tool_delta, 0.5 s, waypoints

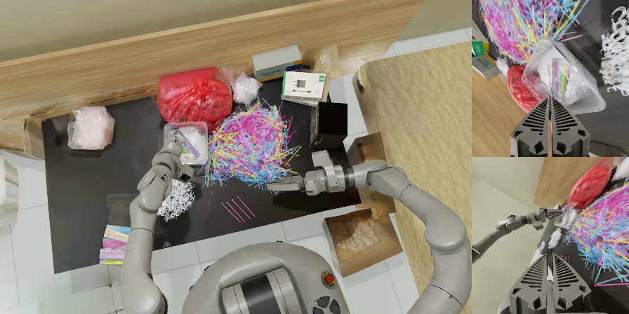R 124 1265 207, -96 29 -6, 22 84 50, 12. L -207 1340 396, 6 74 67, -66 53 -53, 2. Camera 1416, 0 97 23, 100 0 0

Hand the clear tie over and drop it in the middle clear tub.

R500500500500500500502 L500500499500500500498
